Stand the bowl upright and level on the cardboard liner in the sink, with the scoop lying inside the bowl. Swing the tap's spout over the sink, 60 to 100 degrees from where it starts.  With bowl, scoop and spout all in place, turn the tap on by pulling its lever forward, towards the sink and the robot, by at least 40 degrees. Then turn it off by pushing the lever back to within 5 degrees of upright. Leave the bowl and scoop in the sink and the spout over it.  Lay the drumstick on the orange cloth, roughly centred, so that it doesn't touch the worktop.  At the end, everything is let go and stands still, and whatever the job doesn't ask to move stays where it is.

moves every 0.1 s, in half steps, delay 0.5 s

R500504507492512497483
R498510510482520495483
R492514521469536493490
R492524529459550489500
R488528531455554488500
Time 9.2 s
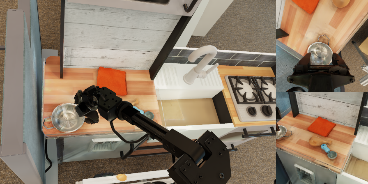C558 R505665320479597516558525423049

R488530531452554489500
R487530532452554489500
R487532530452554489500
R486538527454552490500
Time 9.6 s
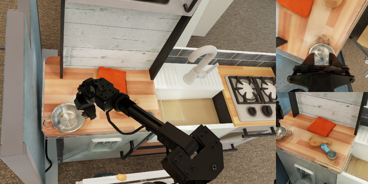C558 R505665323485599507543513411033

R487540522456548489500
R490542508469530493500
R491542496481514496500
R492526490488506499500
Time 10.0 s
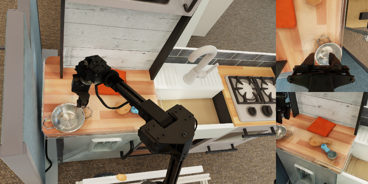C558 R503668329490598481503482402033

R493512493493500500500
R493506493
R493506493
R493508493
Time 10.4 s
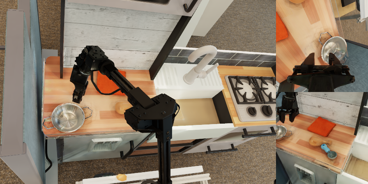C558 R501673332488592463474461411033

R493508493
R495506494
R498502496
hold
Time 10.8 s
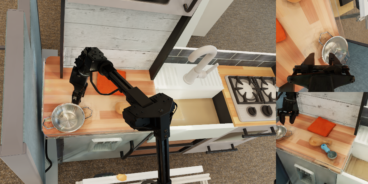C558 R501675332487592462473460413033

hold
R497512491
R493524483500498500500
R492532480
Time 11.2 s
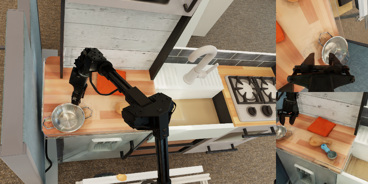C558 R500676331487591460472458413033

R492538480
R491532482
R493526485
R494516491
R496508495
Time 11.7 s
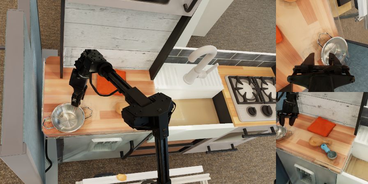C558 R500677330487590459472457414033

R497504498
R498504499
R498504499
hold
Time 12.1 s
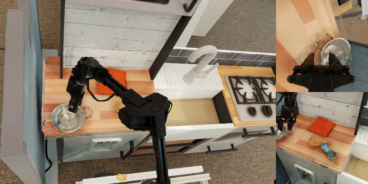C558 R499682327488590459471457414033

hold
hold
hold
R500500500501498503467
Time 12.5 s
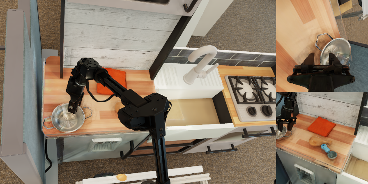C558 R499683327488590459471457414033

R500500500502500501467
R500500500500500500481
R500498500500500500495
R502500501500500500495
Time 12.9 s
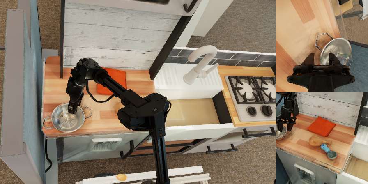C558 R499683327488590459472457414033

R500498500500500500495
hold
hold
hold
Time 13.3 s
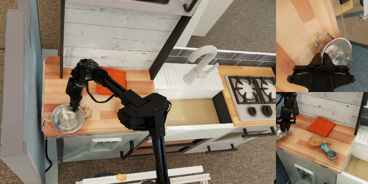C558 R499684327487590459473457414006

hold
R502482504
R504462508503500499495
R514450507501502498495
R523438509501506498495
R549446514503512499495
R573458521504516501495
R613472530503524499495
R637482534504528501495
R647488534503532499495
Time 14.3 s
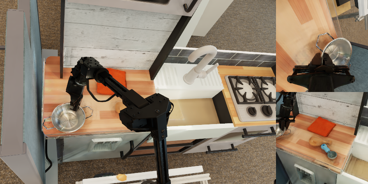C558 R499679326487590458473456414006

R649490535503532499495
R649494535503530499495
R650498533501532498495
R650498529499532497495
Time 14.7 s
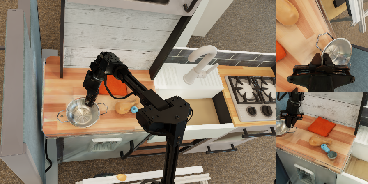C558 R513672328483590459464456418006

R651498527499530497495
R651498527499530497495
R651502525498532499495
R650504522498532499495
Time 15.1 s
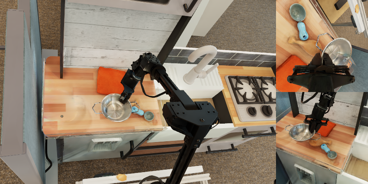C558 R539672334475590464449456426006

R652504520498530499495
R645516516497530501495
R639528514497530498495
R618560509496526499495
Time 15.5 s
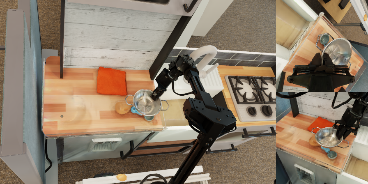C558 R562671339470591470437458435006

R598584510497524501495
R573610504496522502495
R554624499496518502495
R541616494497514501495
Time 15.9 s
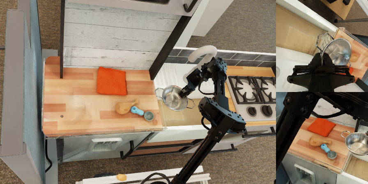C558 R592671345464591478425458449006

R531600497498512499495
R521570498498508499495
R514550497
R508532498
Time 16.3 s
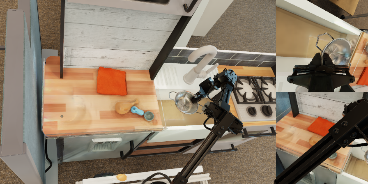C558 R609687348462591483419458460006

R508522498
R508512498
R510504500
R510502500
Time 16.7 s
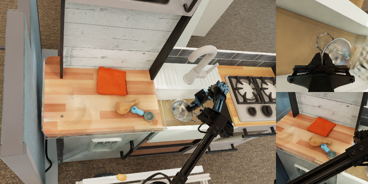C558 R613704348460590483417457465006

R508500498
R507500497
R507500500
R508500498
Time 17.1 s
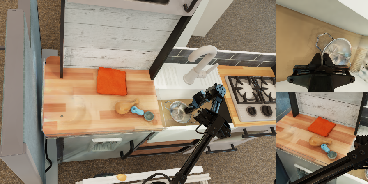C558 R613708348460590483417457465006

R504502498
hold
hold
hold
R500500500502500501540
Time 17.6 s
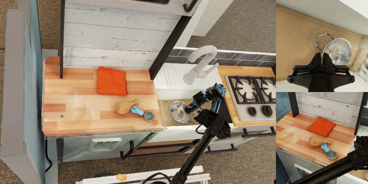C558 R614708348461590484416457465006

R500500500502500501540
R506486499499500502534
R512472501497500501515
R507442505498496496500
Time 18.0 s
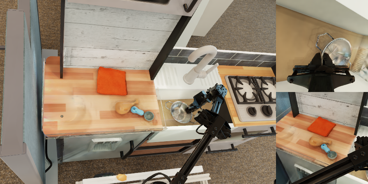C558 R614708348461591484416458466006

R497418508499492494500
R480386501501488488500
R467364492500486483500
R446372487500480478500
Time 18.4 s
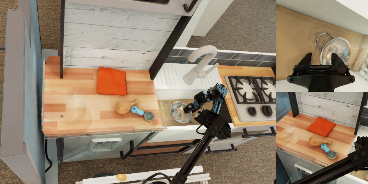C558 R615707348461591485416458466047

R426388487503476475500
R401422478502472472500
R387448470503470471500
R371470461499468470500
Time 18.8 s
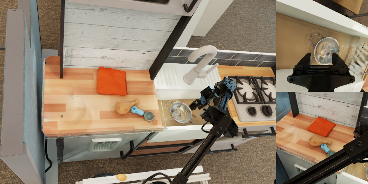C558 R615692346464591482415460465048

R362484460500466468500
R359490461500464468500
R362492460499462470500
R386498467500466476500
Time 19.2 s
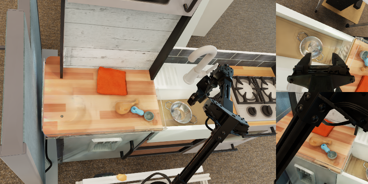C558 R601675342483596478415475454048

R406506471501472481500
R443516477499480487500
R472520481497486493500
R490512490498492496500
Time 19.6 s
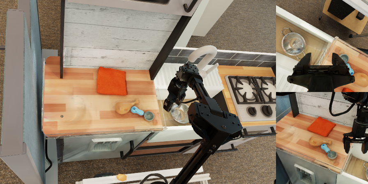C558 R577673333509596475421492440048

R498504496
R498502496
hold
hold
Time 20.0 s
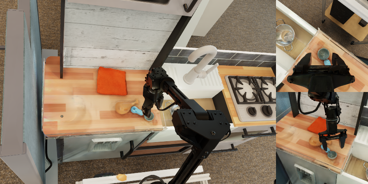C558 R562675329523595477429501429048

R505512496501498498500
R512524494500502500500
R512530489
R514538488
R511532488
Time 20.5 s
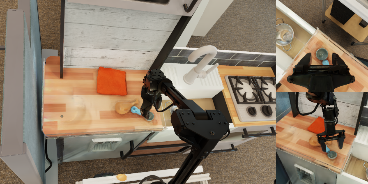C558 R562676328524594478430501428048

R510528490
R508516496
R505508496
R505502496
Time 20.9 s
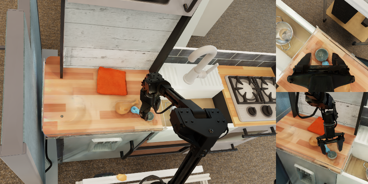C558 R562680328525595480431502427048

R505502496
R504502498
R504502498
R504502498
